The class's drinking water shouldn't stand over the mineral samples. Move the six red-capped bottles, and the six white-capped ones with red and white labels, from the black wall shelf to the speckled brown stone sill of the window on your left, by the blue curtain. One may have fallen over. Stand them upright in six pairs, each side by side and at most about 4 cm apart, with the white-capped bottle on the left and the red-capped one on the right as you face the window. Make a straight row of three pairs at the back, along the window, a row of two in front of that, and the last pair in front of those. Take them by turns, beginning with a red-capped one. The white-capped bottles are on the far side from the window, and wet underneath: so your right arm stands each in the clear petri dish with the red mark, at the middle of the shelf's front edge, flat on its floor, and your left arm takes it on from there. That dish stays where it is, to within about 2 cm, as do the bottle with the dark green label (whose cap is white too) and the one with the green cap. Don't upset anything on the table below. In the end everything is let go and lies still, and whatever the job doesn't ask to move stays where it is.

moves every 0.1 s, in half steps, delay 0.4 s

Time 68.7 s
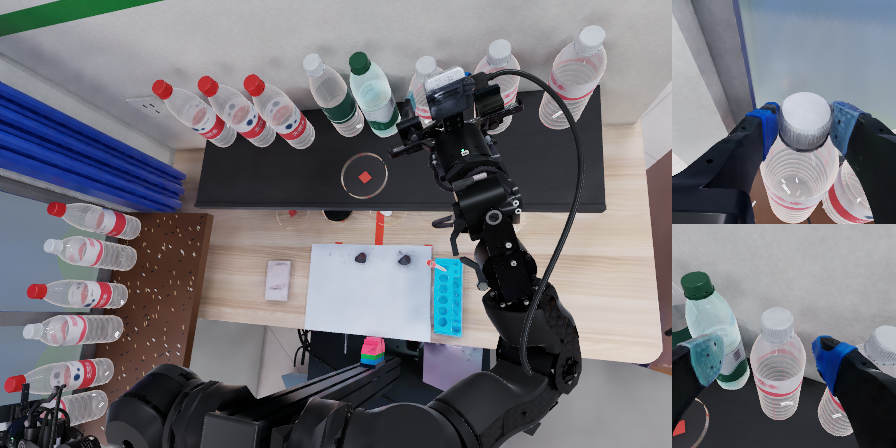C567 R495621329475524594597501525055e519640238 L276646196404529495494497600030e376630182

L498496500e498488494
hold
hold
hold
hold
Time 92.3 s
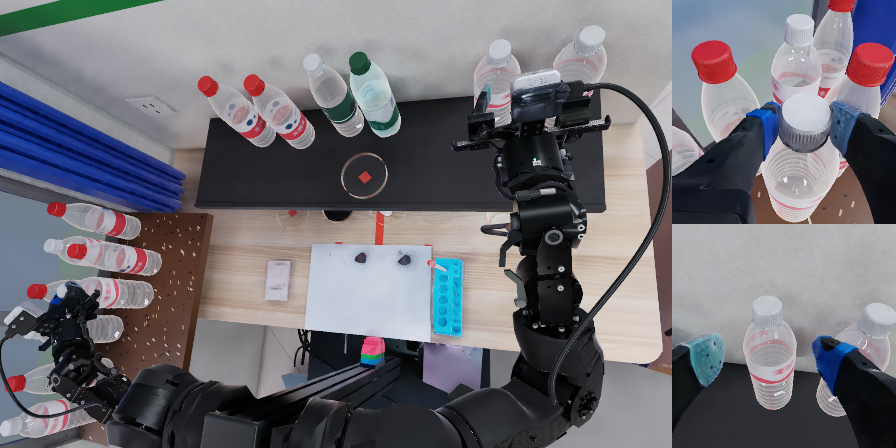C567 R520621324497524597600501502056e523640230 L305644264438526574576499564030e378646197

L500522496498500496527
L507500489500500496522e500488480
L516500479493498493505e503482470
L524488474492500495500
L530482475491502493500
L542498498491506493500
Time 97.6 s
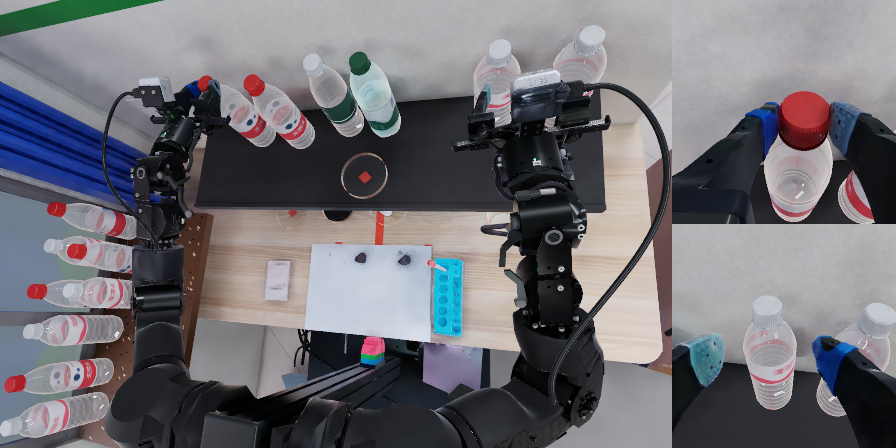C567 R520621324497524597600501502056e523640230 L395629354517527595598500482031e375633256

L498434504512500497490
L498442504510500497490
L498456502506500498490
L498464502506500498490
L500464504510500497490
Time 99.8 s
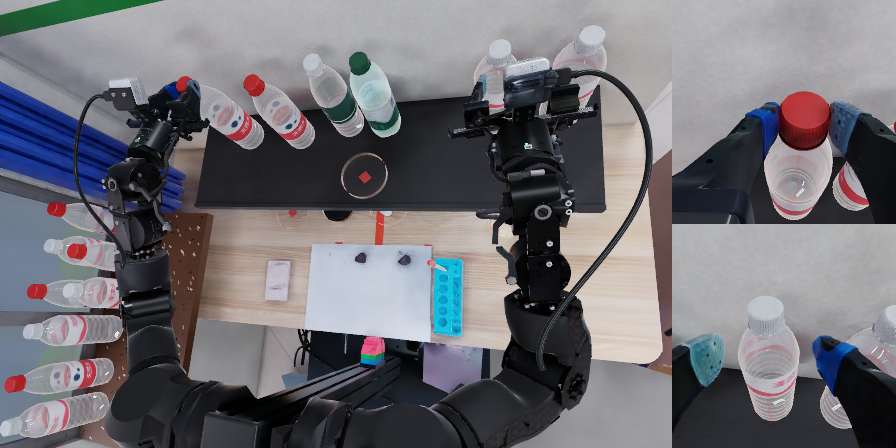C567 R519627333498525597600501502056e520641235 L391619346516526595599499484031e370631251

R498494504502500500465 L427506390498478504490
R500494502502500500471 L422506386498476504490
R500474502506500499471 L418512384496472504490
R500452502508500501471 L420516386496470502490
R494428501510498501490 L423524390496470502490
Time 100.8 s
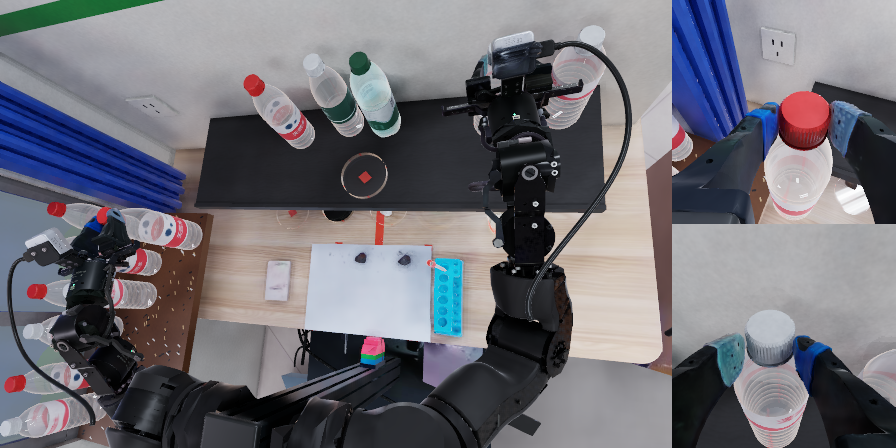C567 R517629341496530595600501503030e517639243 L354621291476525594597498526031e372644204

R385470465508466501490 L419548392494456499490e556486449
R385472463508466501490 L417542395494454499490e538478455
R391470465510468501490 L409526399494452501490
R389468465512468503490 L402518404496448498490
R387474463512466503490 L399506426496454500490e463476487
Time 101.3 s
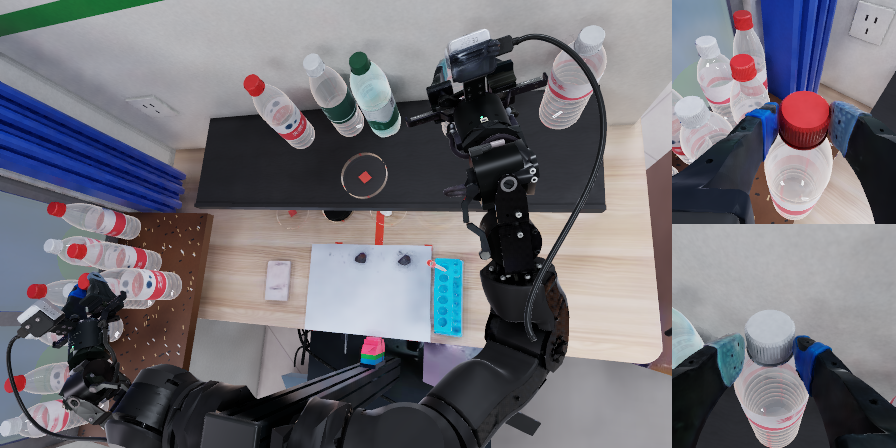C567 R500621336480529594598502520030e516638244 L335631265447525581583498555031e391649191

R386478461510466503490 L399500448496462500490e443468491
R397492464510470503490 L425508472494476502490
R403502468510472505490 L446522482494484501490
R426498476510478505490 L473534492494492499490e485484491
R446486482510484505490 L488530499e495482484
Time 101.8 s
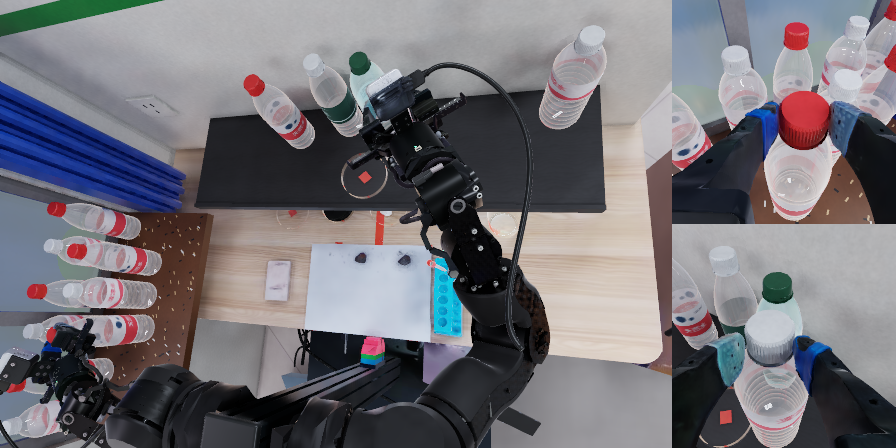C567 R474622327456530584589502546030e511642245 L311636242418526551552497586031e393646186

R473472492513494507490 L498518502492504501490
R486466497511496507490 L498510498492502499490
R492468501511498507490 L498502498494500501490
R494468501510498505490
R494468502510498505490 L500502500494502501490
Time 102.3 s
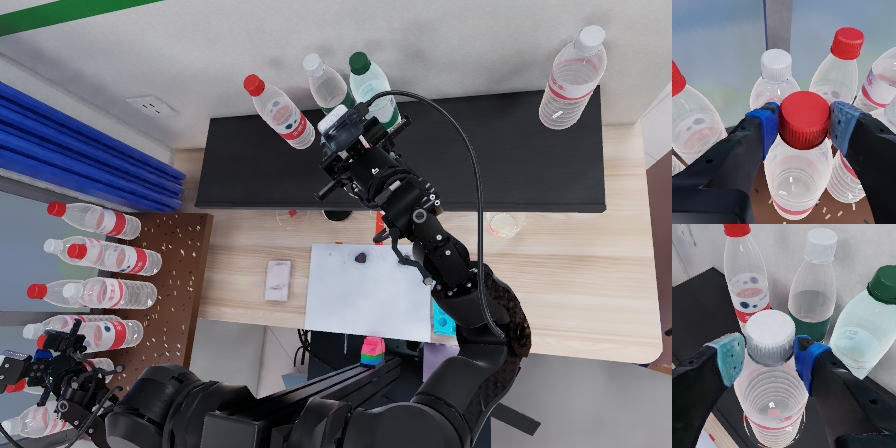C567 R456627321441531575579502561030e507645245 L302641239413526541542497591031e387643186

R494468502511500507490 L500502500494502501490
R496472500508500505490
R498482500506500501490
R500490500
R500494500
hold
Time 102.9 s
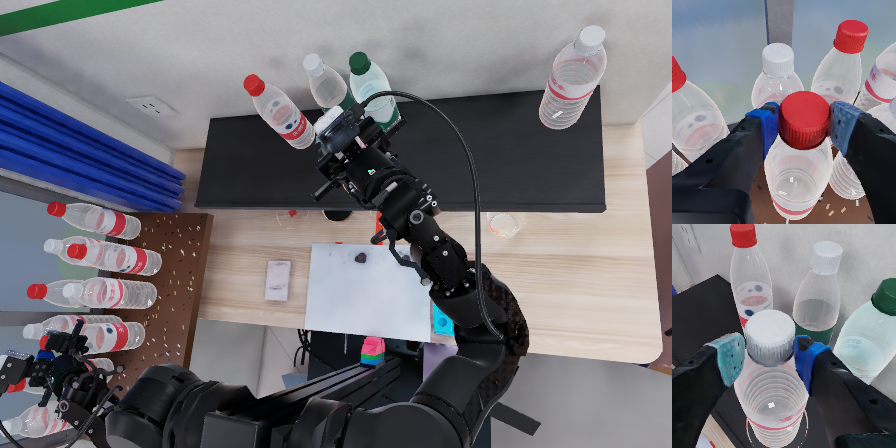C567 R455625321440528575578502562030e506645245 L302642238413527541542498591031e387643185

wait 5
R502510496 L500510500
R503518494 L500522500
R503532494 L500520498500500500526
R504542496 L500516496502498500526e501490490
R500538498 L509494493502498500521e502482480
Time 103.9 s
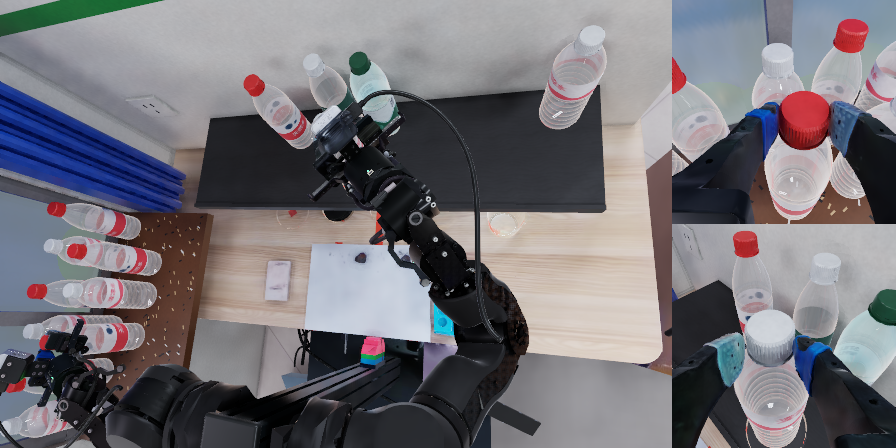C567 R455623321440526576579500562030e506645245 L302642239413527541542499591031e387642185

R500536498 L525498488497500488505
R500528498496498498528 L537484489499502490500
R500520498496498498528 L541478489499502492500
R507500489496498498522 L554494518499514492500e518476472
R514504479487500493500 L560508543499524494500e514478477
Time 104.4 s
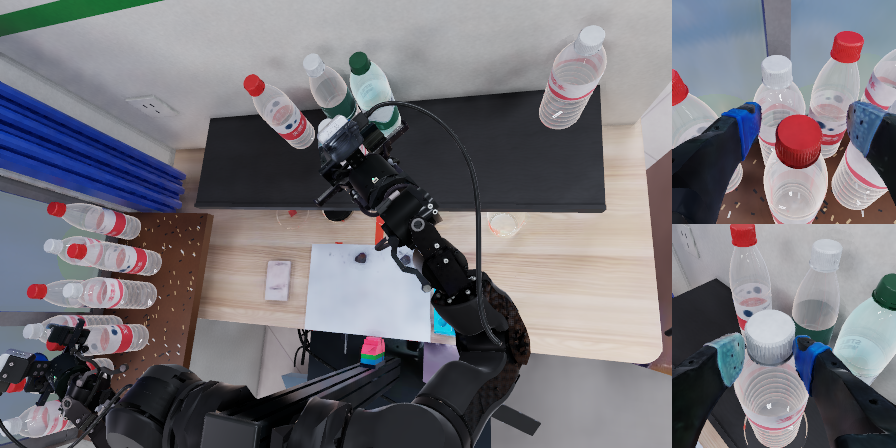C567 R455628320440524577579500561030e507647242 L302639239412522542544501590055e387640183

R532492475489502493500 L576520570500536496500
R542488474489504493500 L590520587502544498500
R571504490489516491500 L596518594506548499500
R593520502489522493500 L596514594506548499500
R621536510487530493500 L596512594508546497500e485504509
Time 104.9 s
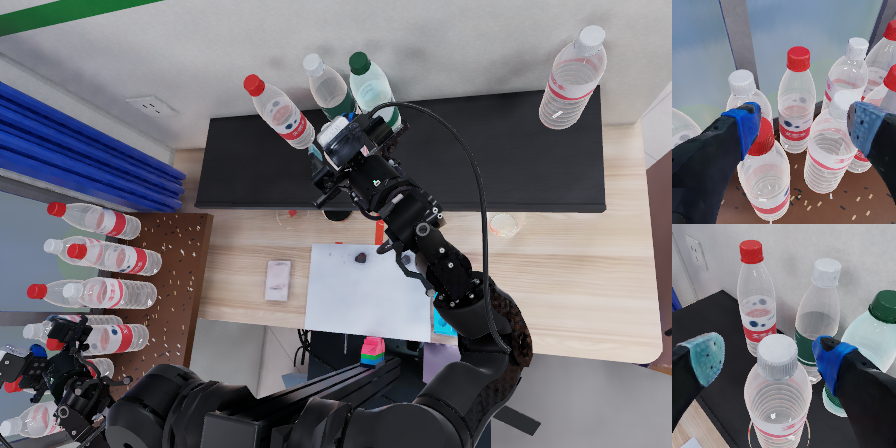C567 R456622318438519576578501563056e508647241 L314632246418519555556501583055e389636178

R637544511485536493500 L596506594508544499500e473506518
R643544510486540495500 L600504594506540498500
R643544510484542497500 L602502592504538498500
R645548512482544498500 L607500585502538496500
R645546512484546499500 L611500579499540494500
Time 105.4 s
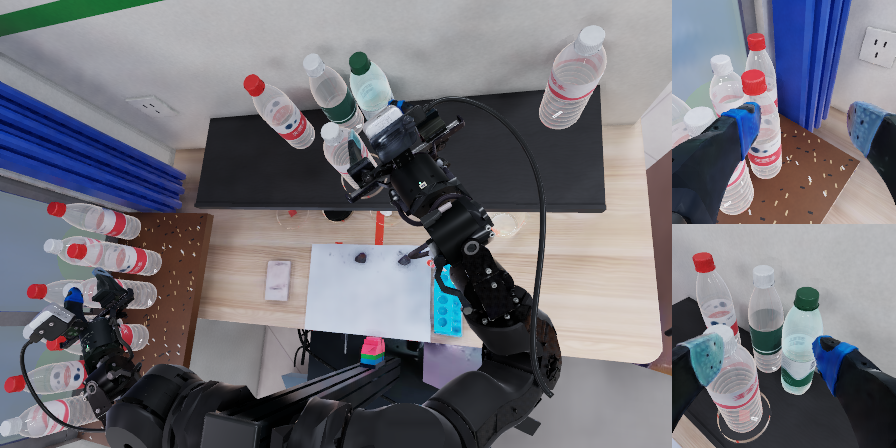C567 R477615317453518586588500548056e515644237 L337631270447510584585502553055e388637180

R645546510484546499500 L618500570498544494500
R645548510484546499500 L620500562494546495500
R635548509484542501500 L625500552490550495500
R621548508484536501500 L630498543488554495500
R591544504484526501500 L633500533486556497500
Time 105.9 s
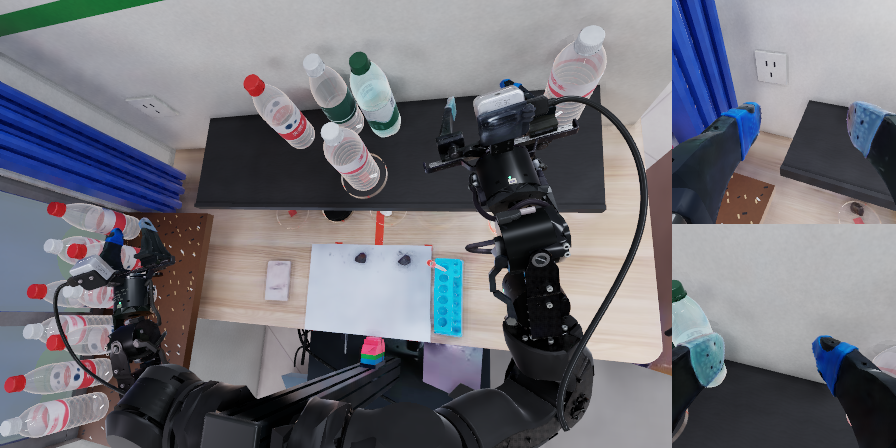C567 R512616320487517598599501513056e521643229 L365627292482503598598502518055e377640190

R564538501484518501500 L631502527484556501500
R534536499486508501500 L630504523480554504500
R516534497486504501500 L630504521480552506500
R506536496486502501500 L630504519483546507500
R504534496486500501500 L628506517483542509500
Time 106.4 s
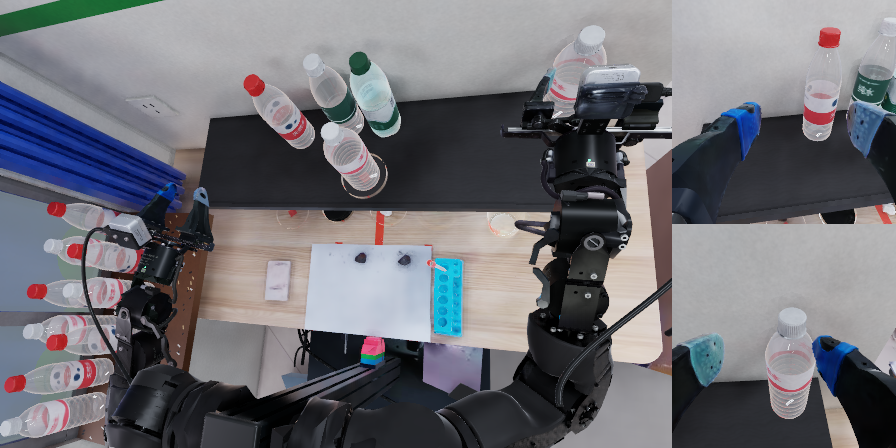C567 R539618322516518597599502483056e523641229 L398623304529508596596502471055e364637208

R506536496484500501500 L630504515485538507500
R506538498484500501500 L628500513488534505500
R504528498490500501500 L593502508492524503500
R500518498494500501500 L563506505494514502500
R500510498 L534512501494506504500
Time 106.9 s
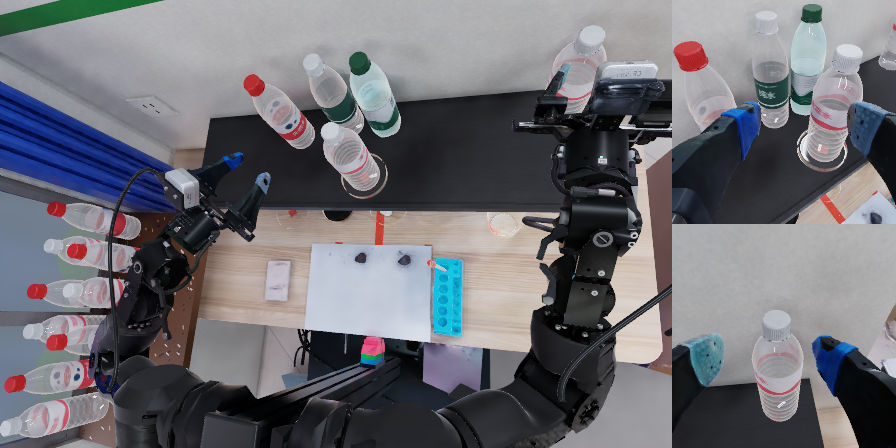C567 R542619323519519596598502481056e524640229 L430622308563521574576502435055e361632234

R498508500 L518512498492504503500
L506510499492502503500
L506510498494502501500
L508510497494502501500
L508512495492502501500
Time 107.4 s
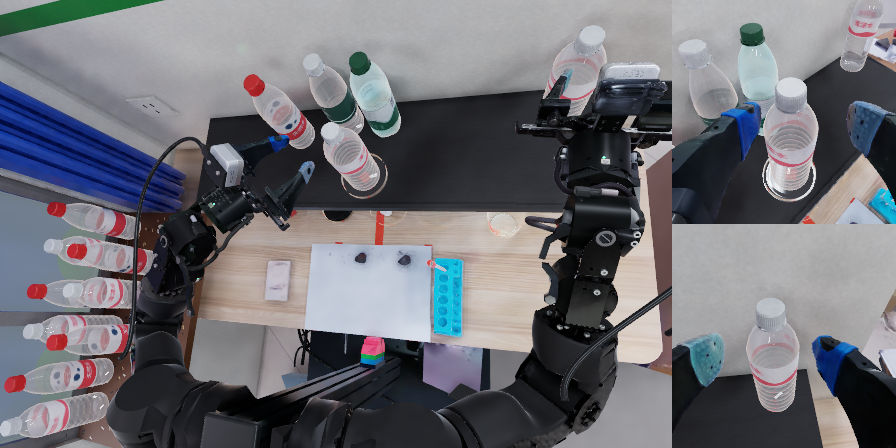C567 R543621322519523595598502480056e524640229 L446621310573523564566502425055e372637249

L506510498494502501500
L504506500
L502502500
L502500498
hold
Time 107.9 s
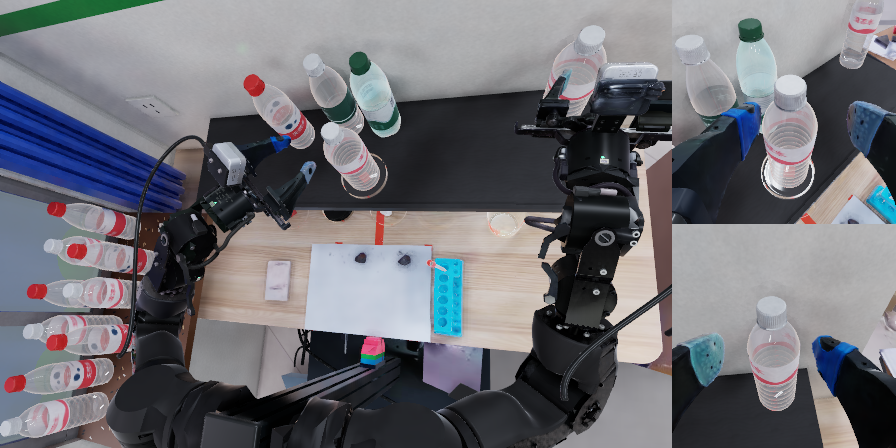C567 R543621322519523595598502480056e524640229 L446622310573525564566501425055e372637250

hold
L511510513
L520520524
L533534539
L542538551
L540532543500500500493
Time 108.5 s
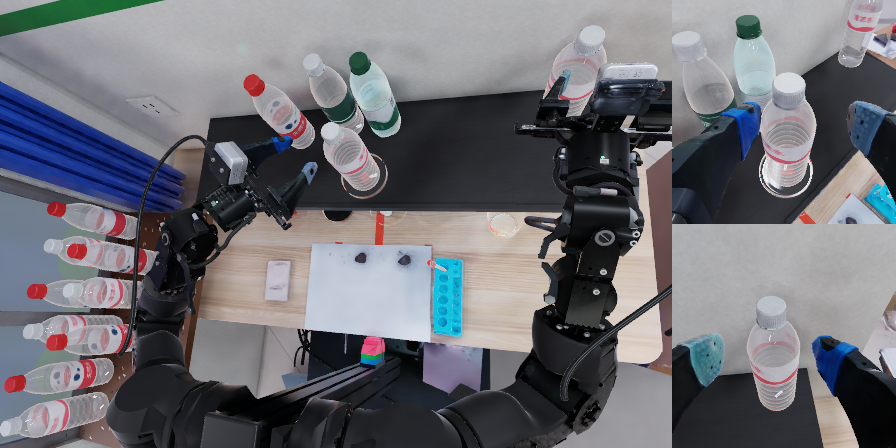C567 R543621322519523595598502480056e524640229 L447623310573526563565500424055e373637251

L531520532500500500493
L515506517502500500460
L504500506500500502460
L500498502500500502464
L500496500502500500471
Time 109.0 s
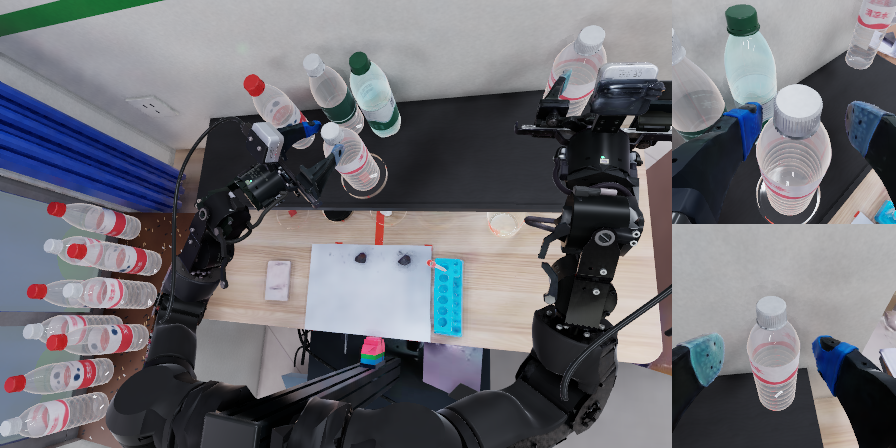C567 R543621322519523595598502480056e524640229 L456630320573526563565499424051e381640255

L500484500504500496471
L500472500505500494471
L500458500505500494490
L502442500507500493490
L502438500509500493490
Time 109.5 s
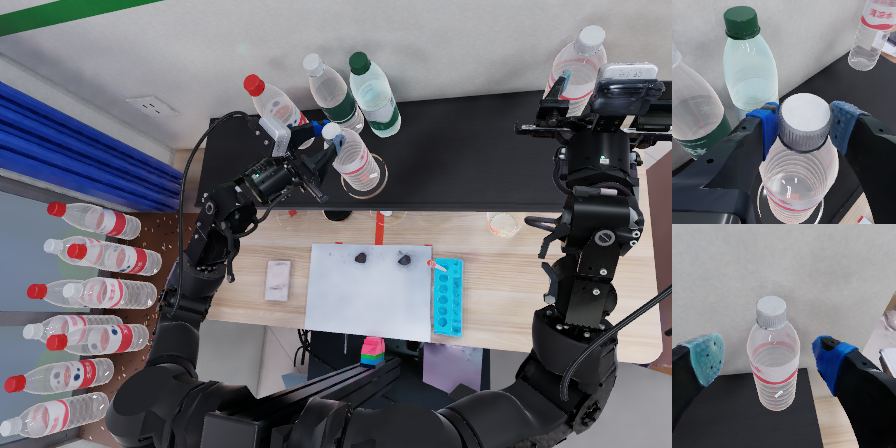C567 R543621322519523595598502480056e524640229 L457631321573527563566500424030e383640257

L502436502509500493490
L502452502506500496490
L502462502504500498490
L500468502506500496490
L500468504507500493490
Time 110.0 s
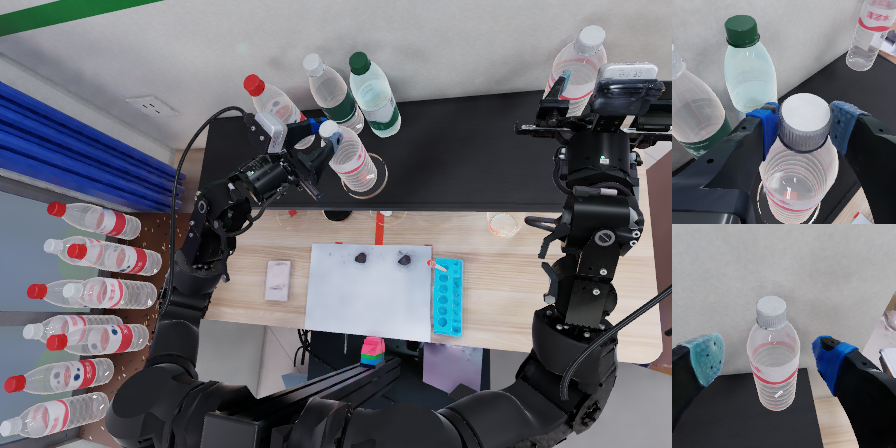C567 R543621322519523595598502480056e524640229 L457627321573529562565500424030e384639258

L500470504507500493490
L500470504509500493490
L500468504509498493490
L500474502507500493490
L502484500
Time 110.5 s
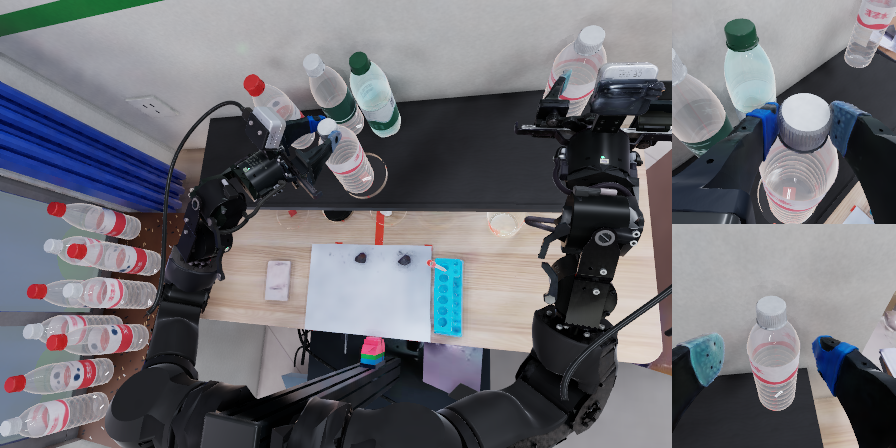C567 R543621322519523595598502480056e524640229 L457626321572532561565499424030e385637260

L500492502
hold
hold
hold
hold
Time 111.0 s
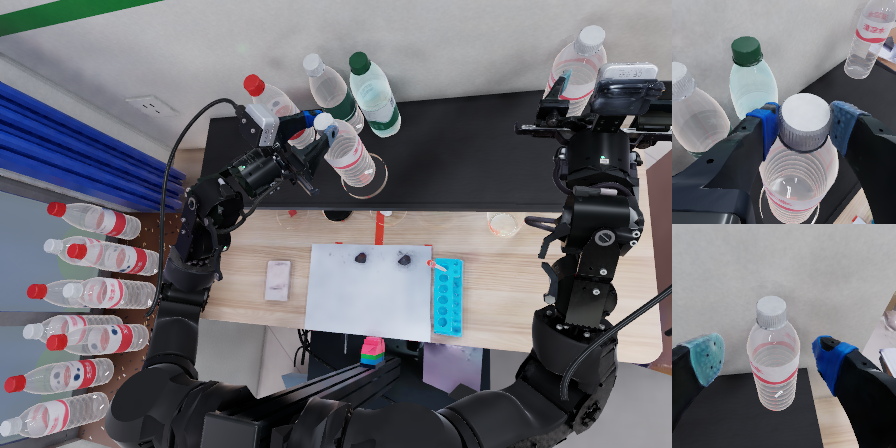C567 R543621322519523595598502480056e524640229 L457623321573528563565500424030e385637260

hold
L482500496500496500490
L463500491500494500490
L426504480498488502490
L398512476496482502490
L375510470498476502490
L367508467498472502490
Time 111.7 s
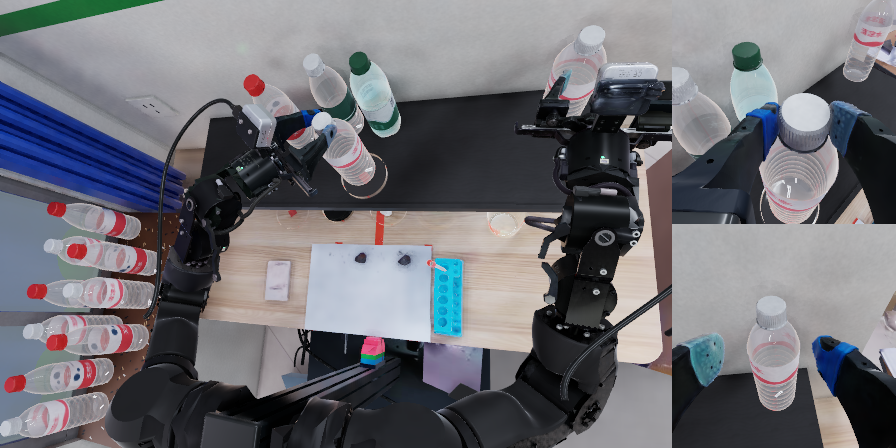C567 R543621322519523595598502480056e524640229 L456621320573526563565500424030e383637258

L365508465498468502490
L365508465498464502490
L364510461496460504490
L364510461496456504490
L366510459498454504490
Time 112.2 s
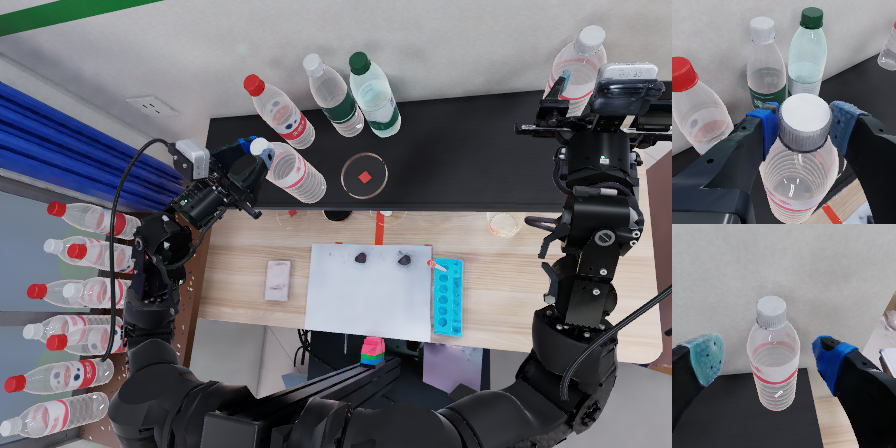C567 R543621322519523595598502480056e524640229 L428621314560526576578499438030e367636241

L366510457496450502490
L368514453496450500490
L371512451498450500490
L375526442496450502490
L382538436494454502490
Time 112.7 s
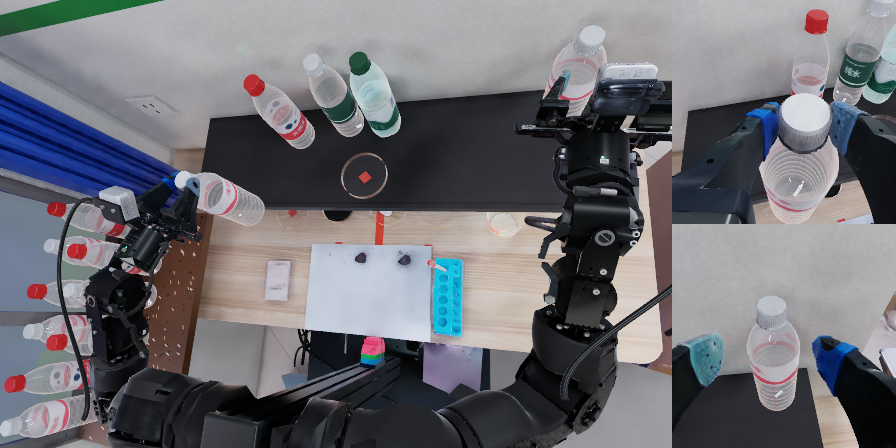C567 R543621322519523595598502480056e524640229 L393621305527526593596500472030e362636216

L392550427494456501490
L395554422496456500490
L404554414496458500490
L410554407496462500490
L419544396496462500490
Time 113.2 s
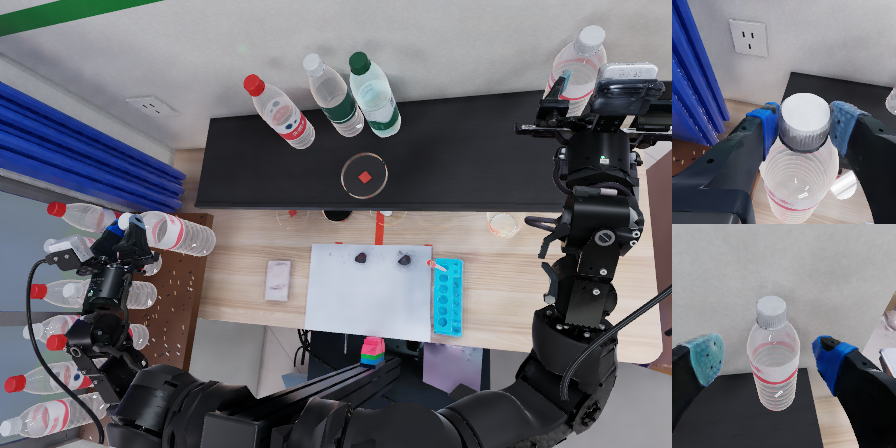C567 R543621322519523595598502480056e524640229 L361625290485526596599499516030e375644199

L424536388496462500490
L436520381496462500490
L445508374496460500490e549456444
L456500377496452500490e550450446
L462502381494446499490
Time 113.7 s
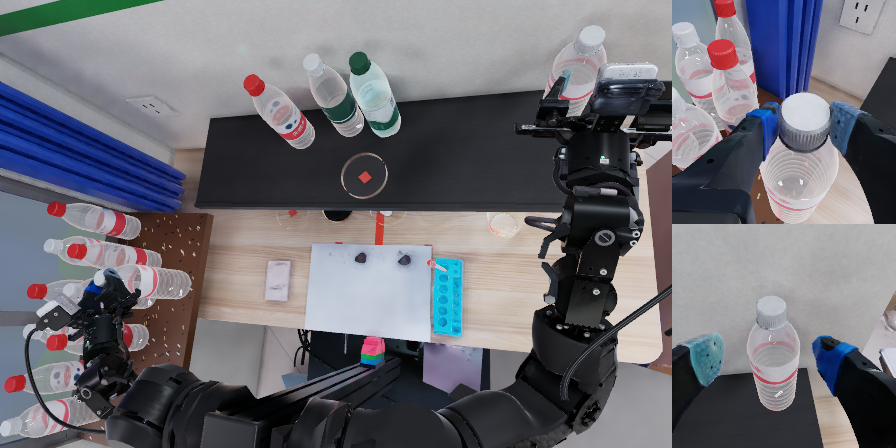C567 R543621322519523595598502480056e524640229 L337637267451526583586498551030e393646187

L467500396496446500490
L466496408496448502490e515476483
L453496422496446502490e478476482
L442498431494448501490
L424496460494458501490
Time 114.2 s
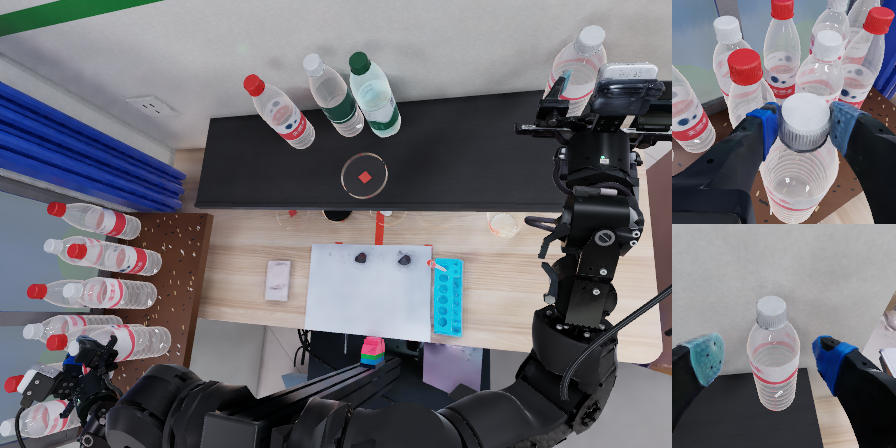C567 R543621322519523595598502480056e524640229 L324639235420527554555498583030e406640178

L412494479494464502490
L426502504496478502490
L443512515496490500490
L469524513
L485522507494498504490
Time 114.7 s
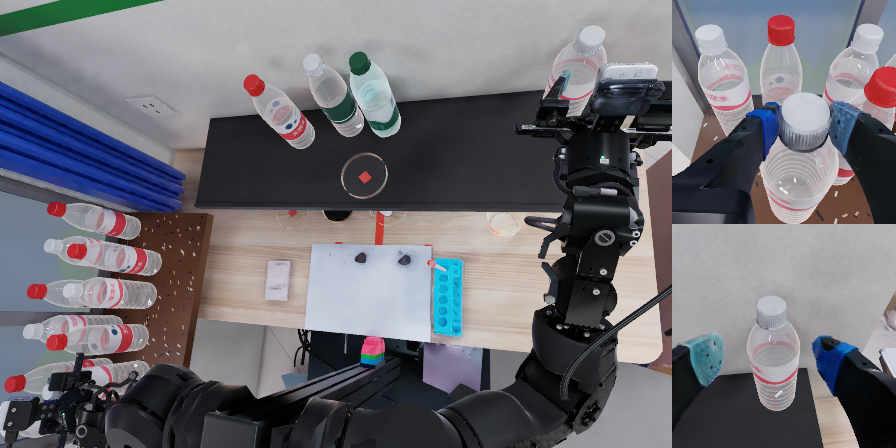C567 R543621322519523595598502480056e524640229 L310640216405528510510498599030e400639178

L494510504494500504490e501516514
Le501510508
L498492502
L496488500494502504490
L496488502494502502490
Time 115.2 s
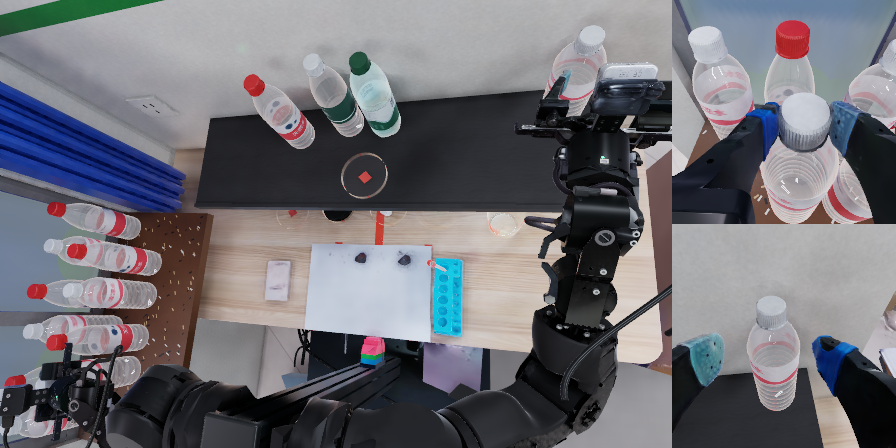C567 R543621322519523595598502480056e524640229 L300645218404528502501497600030e390642183

L498490502
L498492502
L498494502
L500496502
hold
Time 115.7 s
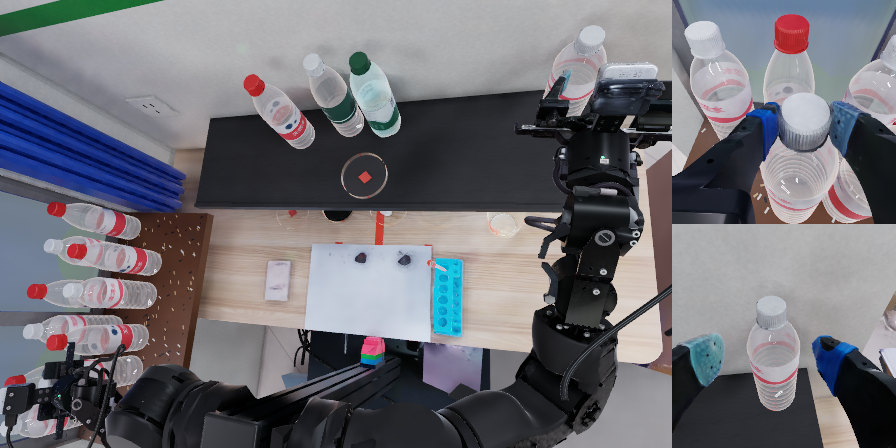C567 R543621322519523595598502480056e524640229 L300645218404528502502498600030e390644184

hold
hold
hold
L500512500
L500522500
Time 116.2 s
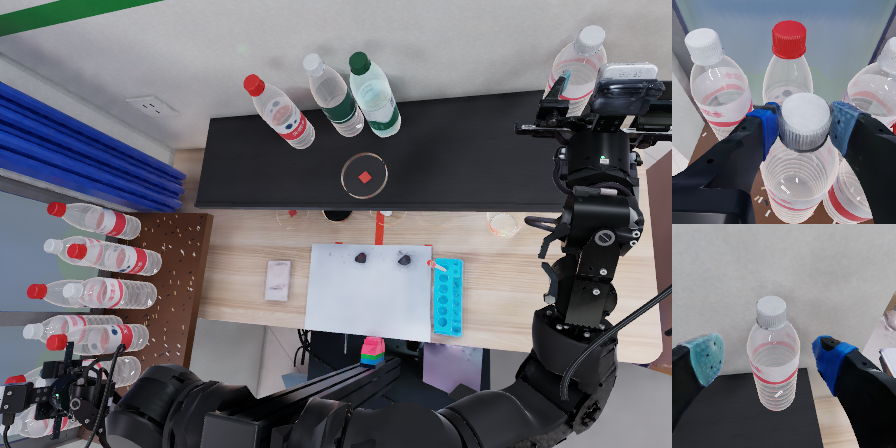C567 R543621322519523595598502480056e524640229 L300644218404528503502499600030e390643184

L500526498500498500527
L502522500502500498527
L512500503502500498522e513514509
L526502504503500488505e514510505
L539486511503504488500
L548478516503508488500
L550482548501518490500
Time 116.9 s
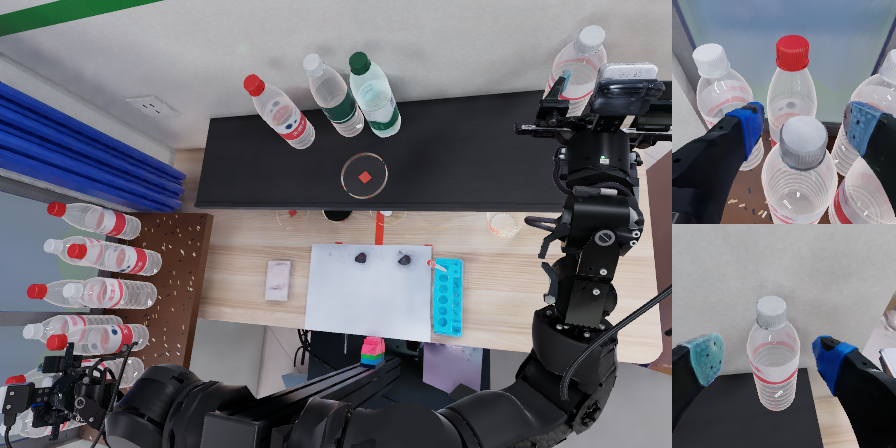C567 R543621322519523595598502480056e524640229 L299643218402521501502501600053e391644184

L551492578501528490500e501508510
L553498608501542488500e490516521
L555492626501550488500
L557494632501552488500
L557498632499552488500
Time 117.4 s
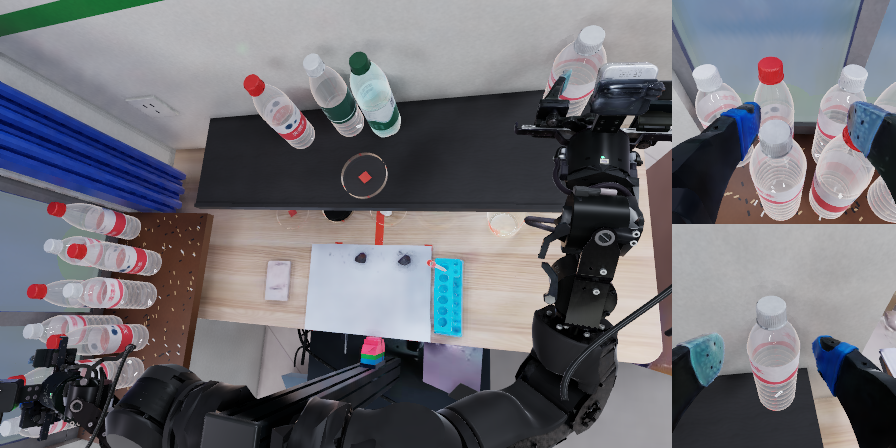C567 R543621322519523595598502480056e524640229 L308632224403521510510501599055e391643183

L561502629499544488500e450510550
L563502629499538488500e445512567
L571502629499532488500
L574504622497526490500
L586508619495532490500e451494582
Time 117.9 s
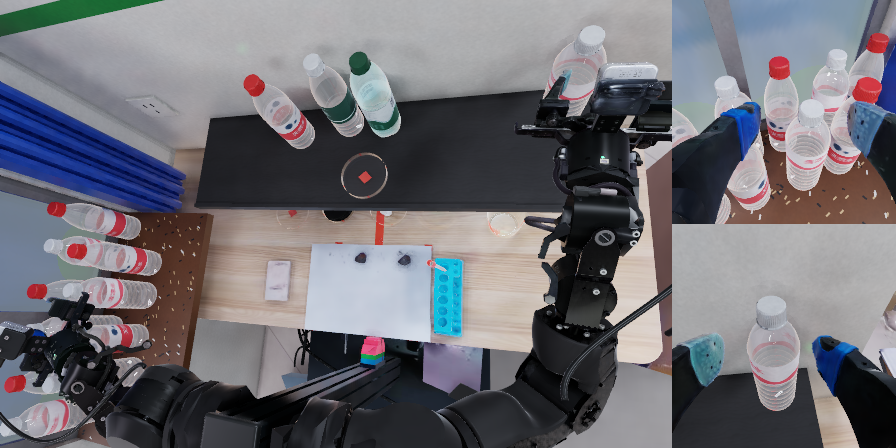C567 R543621322519523595598502480056e524640229 L321625254414521547548502588055e383643189

L592510613493534491500e465498587
L599512604495538490500
L605512598493544491500
L612520591491550491500
L614516587493554493500e514516567
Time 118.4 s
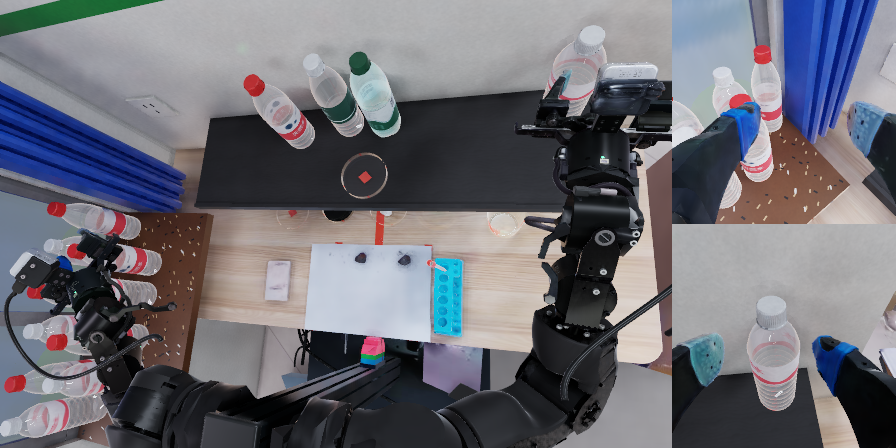C567 R543621322519523595598502480056e524640229 L339620284430521568570501572055e368642206

L617522579489556493500e528530566
L618520572491558491500
L618520568491560493500
L618522566491558493500
L622524566490558495500
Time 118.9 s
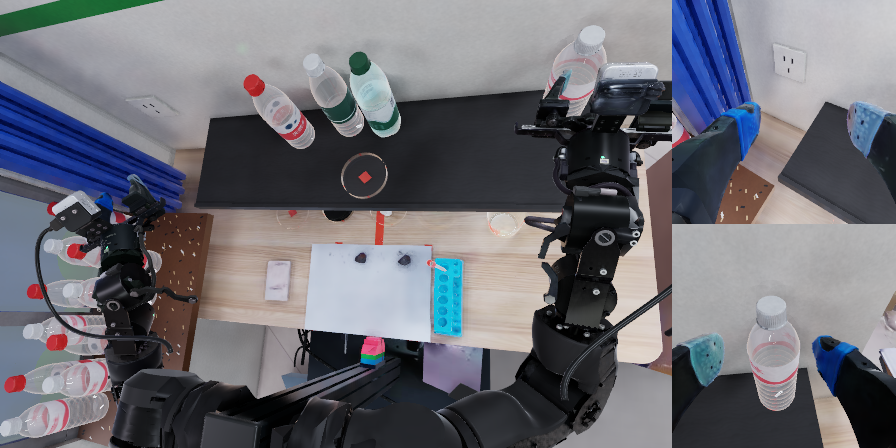C567 R543621322519523595598502480056e524640229 L366618307463521590593503537055e364640223

L626522568490558495500
L616520565490550495500
L605518561490542497500
L580516547492528497500
L559516535492516497500
